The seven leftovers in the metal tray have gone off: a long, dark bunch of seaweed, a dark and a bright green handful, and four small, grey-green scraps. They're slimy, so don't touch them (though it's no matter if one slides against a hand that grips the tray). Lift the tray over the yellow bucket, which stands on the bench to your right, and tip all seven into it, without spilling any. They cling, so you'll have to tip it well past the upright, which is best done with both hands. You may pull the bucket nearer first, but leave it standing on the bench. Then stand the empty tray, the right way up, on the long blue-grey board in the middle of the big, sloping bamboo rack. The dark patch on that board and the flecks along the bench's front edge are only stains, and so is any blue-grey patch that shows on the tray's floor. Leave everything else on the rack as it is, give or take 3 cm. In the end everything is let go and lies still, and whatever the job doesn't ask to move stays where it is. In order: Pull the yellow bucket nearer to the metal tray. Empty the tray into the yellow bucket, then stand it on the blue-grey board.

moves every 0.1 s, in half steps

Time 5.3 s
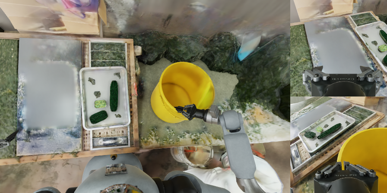C566 R580705313429561535544500590007e643663198 L384697281525560576595499470102e400664141

R467498463
R474500474
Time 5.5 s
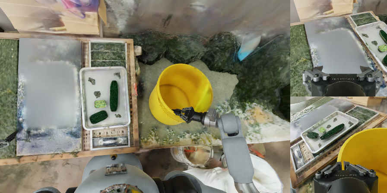C566 R577705310429561535544499590007e641664195 L384697281525560576595499470102e400664141

R487500489
R493498493
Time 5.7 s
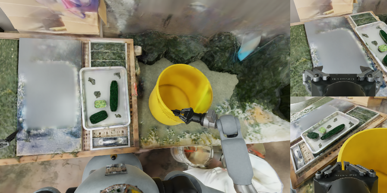C566 R576705309429561536544499590007e641665194 L384697281525560576595499470102e400664141

R496500496
R496500498
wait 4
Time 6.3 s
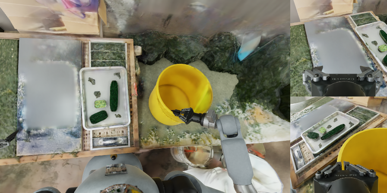C566 R576705309429561536544499590007e641665194 L384697281525560576595499470102e400664141

R498498498500500502539 L509510509500500500460
R498498498500500502539 L517520517500500500460
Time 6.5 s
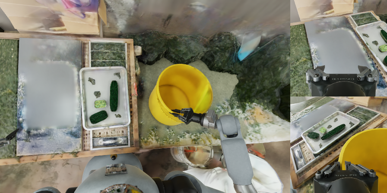C566 R576705308429561535544499590024e641665194 L385699282524560576596499471082e400664141

R490472501500500502531 L536534527500502500460e486470503
R485446509502502500511 L545542534500500500472e479460506
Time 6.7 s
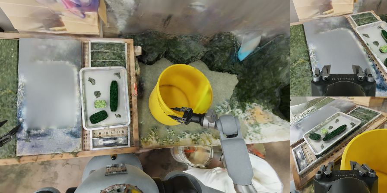C566 R574702308428561534544501590044e641665195 L388702285523560577596499471057e398662142

R449426532 L559556533498500496484
R415422551502502500500 L565558538499500494493
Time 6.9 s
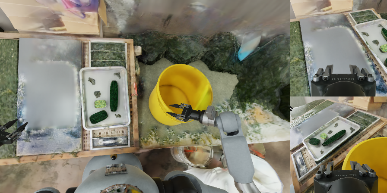C566 R568695312429560535545501589045e643662200 L393708289524560577596498472046e396660143

R400440568498504500500 L571556536499500490500e468484521
R401464580494508499500 L576554533499498486500e466474523
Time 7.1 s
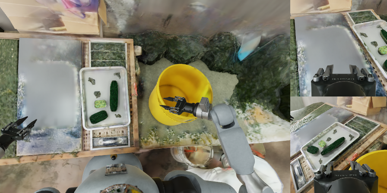C566 R559690317429560536547503588045e645658208 L398712292525559577596495472046e394660145

R406486590488514501500 L578558525498496482500
R411496599484520503500 L582550523498494478500
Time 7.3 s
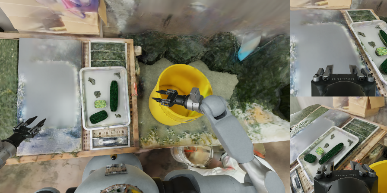C566 R546687328430561537553509584045e646646225 L408719296527558577596487476046e391660148

R421512606476530504500 L584542523498492472500
R425524608471534506500 L588538522501490468500e474508528
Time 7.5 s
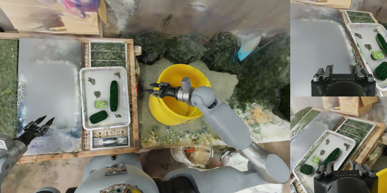C566 R537689339432563539562520576045e643636240 L416723299530554578595476479046e389662150

R429538608467538507500 L587538517499488466500e476510528
R430544611465542507500 L589540512497488464500
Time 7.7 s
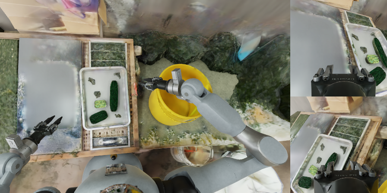C566 R531692346435565540569529566045e639630251 L423727300533552579593467483046e387663152

R435558605465544507500 L589534512499488462500
R437570599467542509500 L592534508497488462500
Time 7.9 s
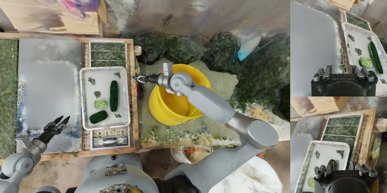C566 R521699358440569541579542545045e629625267 L434731301536546581587451489046e386668155

R449582576473534506500e421486598 L580536501498490472500
R461588557482526504500e431500578 L571536496500492480500
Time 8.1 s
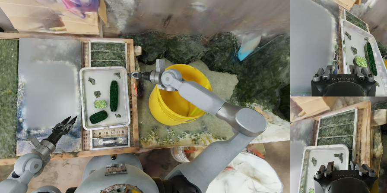C566 R515708365442571541581548532045e622625277 L442734302538542582582444492046e386672157

R479576530490514501500 L551532494499496488500
R491564513496506498500 L535526493499498494500
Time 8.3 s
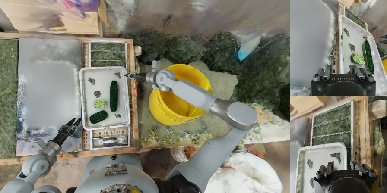C566 R513716366443572540582549528045e618626281 L447737301538541583580441493046e387675157

R497528510 L514514497
R501506506 L504506498
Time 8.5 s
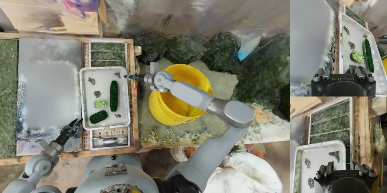C566 R512718366444572540583549527045e617627283 L448738300538541583580440493046e387676157

R505494510
R505494510
R505494510
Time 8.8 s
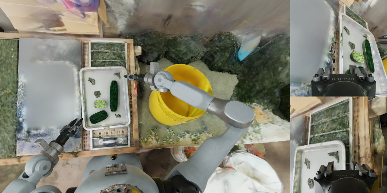C566 R512718366444572540583549527045e617627283 L448738300538541583580440493046e387676157

R503496508
R501496506
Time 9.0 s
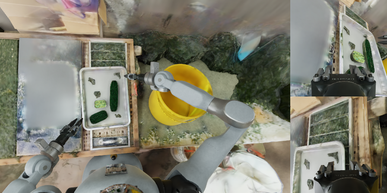C566 R512718367444572541583549527045e617627283 L448738300538541583580440493046e387676157

R500496502
hold
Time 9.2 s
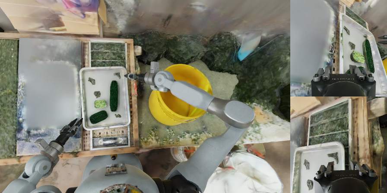C566 R512718367444572541583549527045e617627283 L448738301538541583580440493046e387676157

hold
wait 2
R496508504 L509504513
